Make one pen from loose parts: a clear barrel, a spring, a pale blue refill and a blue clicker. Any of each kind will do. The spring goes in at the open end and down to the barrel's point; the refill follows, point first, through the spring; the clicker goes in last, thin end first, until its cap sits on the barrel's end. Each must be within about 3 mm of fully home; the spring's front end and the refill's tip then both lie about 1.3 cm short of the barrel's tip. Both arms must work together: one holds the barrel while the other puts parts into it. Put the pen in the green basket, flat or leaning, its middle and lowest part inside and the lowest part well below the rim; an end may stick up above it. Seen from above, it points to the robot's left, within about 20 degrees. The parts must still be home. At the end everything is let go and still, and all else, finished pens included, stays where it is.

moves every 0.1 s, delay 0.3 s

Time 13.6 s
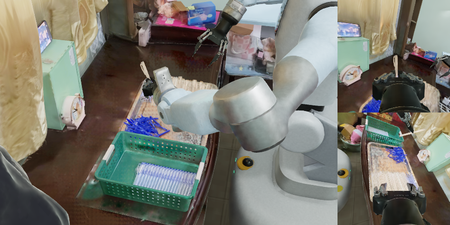C540 R530708574447572455416464541067e658649626 L482691521468533589590483539009e538616387

R493502492506489500500 L485497476509493499493e514511491
R493504492506490500494 L484495476509493500493e513512493
R492504488507487500495 L481491473512491499493
R493502491505489500500 L484496476509492499493
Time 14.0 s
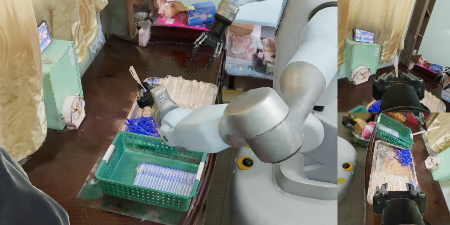C540 R527709570455576453411461523060e646644634 L476689511458520589585475546009e544618383

R491501490505490501494 L485496477509493500493
R492504488507488500494 L482491473512492500493
R492501488505490501500 L485496476509493499493e509512496
R490502489505488501493 L493500489503497500493e509510496
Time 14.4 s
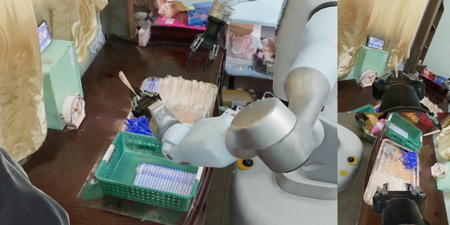C540 R525710566463581454408460505055e635647636 L470686502449507586580467550009e547622381

R491506486507485500494 L498500497
R488504483508484500492
R489504483509483500494
R488505483508483501491
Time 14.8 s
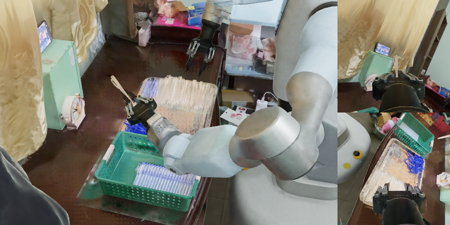C540 R522712562471585456409461485047e625655634 L466684496443499582576461552009e550625380

R489505483508483501494e458499497
R490506484509484500491e456492499 Le505505498
R490506486509484500494 Le506506498
R490507484508483500491
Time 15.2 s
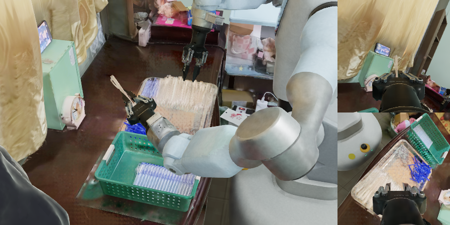C540 R518714555481590460417464458038e608663630 L465684496443499582576462552009e550625380

R490507485509483500494e458494491
R490507484509483500491e457488492
R490507486509483500494
R490508485509484500491
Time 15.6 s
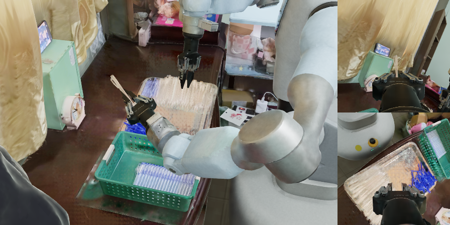C540 R514717549490594468430471435029e592662627 L465684496443499582576462552009e551627379

R491508485509484500494e462487486
R491509485509483500492e462481488 Le506505498
R491509487509483501495 Le506506498
R492509486509484500500
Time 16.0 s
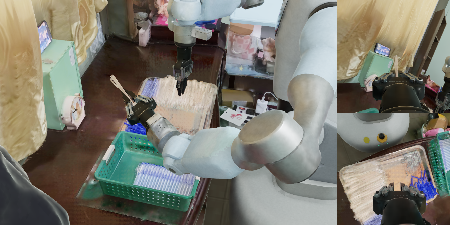C540 R511720543497598479448481417019e576660621 L465684496443499582576462552009e551627379

R493510486509484500500e464479481
R491509486509483500500e465478480
R492510487510483500500
R493512487506490500500
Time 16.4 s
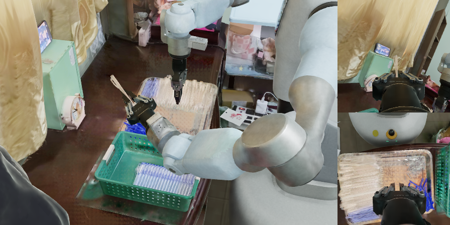C540 R507724536500600491470492405014e561654615 L465684496443499582576462552009e552628379

R495512488502497500500e484487488
R496511491e486482493
R495507493 Le505505498
R496506494 Le506505498
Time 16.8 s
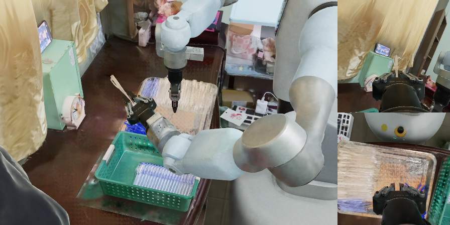C540 R504728530501600501489501401014e550649606 L465684496443499582576462552009e553628379

R498505494e489484494
R498505495501499500500e487478495
R496503498
R497503496
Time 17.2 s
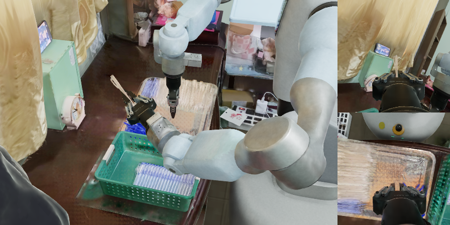C540 R503731527501600501489501401014e546645604 L465684496443499582576462552009e554630378

R499504495e491484495
R499503496e490479495
R497500502
R498500501
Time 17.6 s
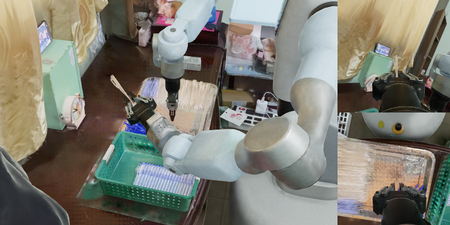C540 R503733525501600502490502401014e543640602 L465684496443499582576462552009e554630378

hold
hold
hold
hold
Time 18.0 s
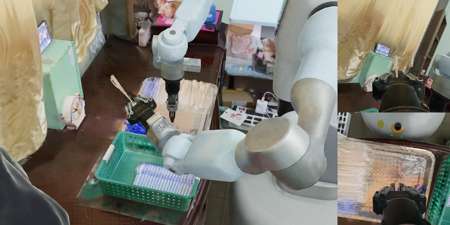C540 R502733524501600502490502401014e541635601 L465684496443499582576462552009e554630378

hold
R501502500
R501505500
R502506501
R502507501e496490498
R501508500e495488497
R499504502
R499504501
R500506501
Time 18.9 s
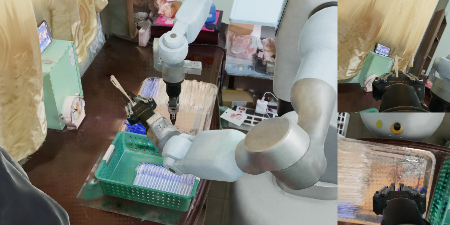C540 R503736524501600502490502401014e540634600 L465684496443499582576462552009e554630378

R500506501
R501506500
R501506500e498497498
R501506500e498496498
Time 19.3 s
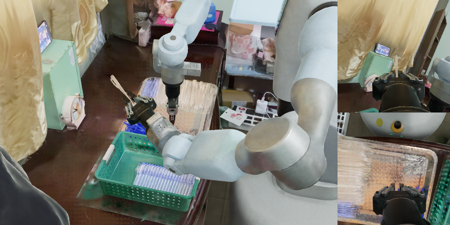C540 R502737524500600502489502401014e540633599 L465684496443499582576462552009e554630378

R500504502
R499503501
R499504500
R499504500
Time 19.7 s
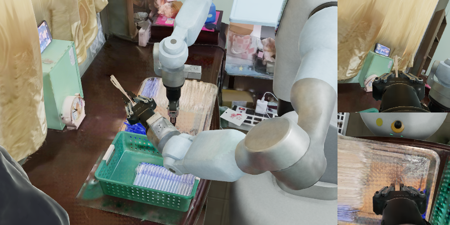C540 R503739524501600502490502401014e539633599 L465684496443499582576462552009e554630378

R501505500
R500500500
hold
hold
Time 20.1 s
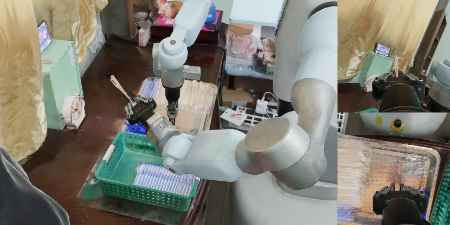C540 R502740524500600502489502401014e539633598 L465684496443499582576462552009e554630378

hold
R500501500500500500486
R500501500500500500486
R501501500500500500493
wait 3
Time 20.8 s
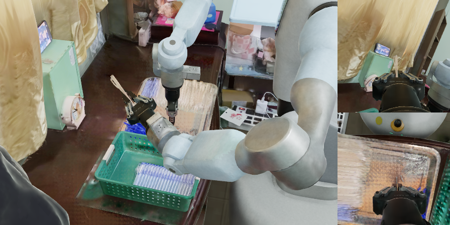C540 R502740524500600502489502401003e539633598 L465684496443499582576462552009e554630378

R500495500
R500490500
R500477500
R498465501
R496475501
R497490500
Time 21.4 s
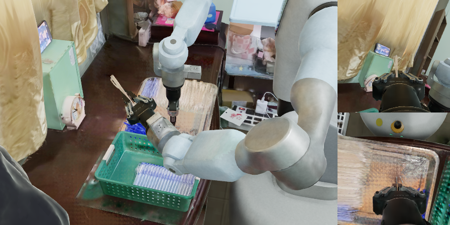C540 R503738524501600502490502401003e539632598 L465684496443499582576462552009e554630378

R500499502
R499499502
R499499502
R499499502
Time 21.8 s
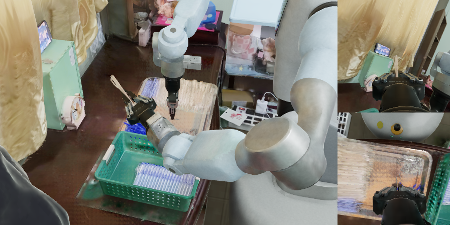C540 R502730524500600502490502401003e539627600 L465684496443499582576462552009e554630378

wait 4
R501489498
R502477496
R498464492496498508497
R495458490493497515497e512474524
R495457489492495516497e514476525
R492457488492494517497
R487459489491495517497
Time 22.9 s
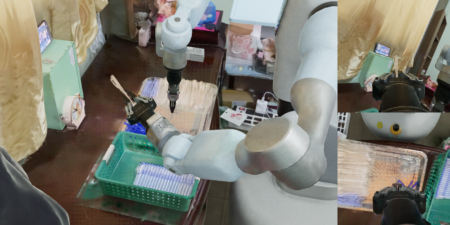C540 R501720523493600499490499401004e540623604 L465684496443499582576462552009e554630378

R484460487491495517497
R480462488492496517497
R478464488492496516497
R475465488492496516497e513507514
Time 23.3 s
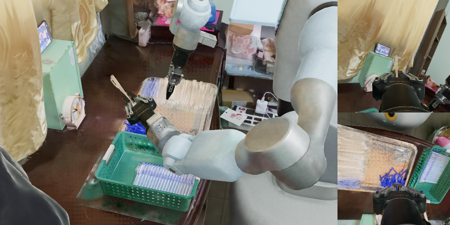C540 R496704519470594487498485401004e547616613 L465684496443499582576462552009e554630378

R473466489492496517497e513511513
R475469488491496516497
R475470489491496516497
R473469489492496516497
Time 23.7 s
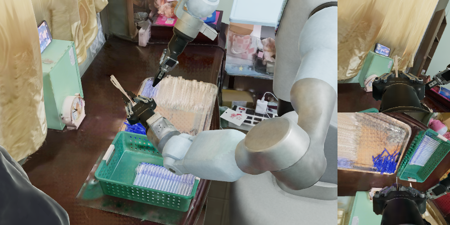C540 R485688515448582474509475404004e552615619 L465684496443499582576462552009e554630378

R474470489492496516497
R473469490492496516497
R472471492492497516497
R469470490493497514497e501515499
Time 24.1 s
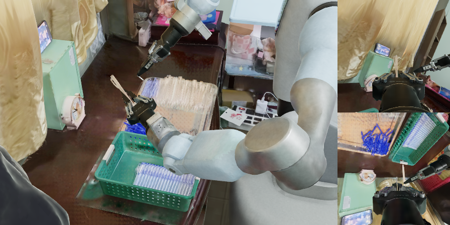C540 R473674510432563462522467408004e556618623 L465684496443499582576462552009e554630378

R469471489494497512497e496515495
R476483489496499507497
R486498490
R492503490
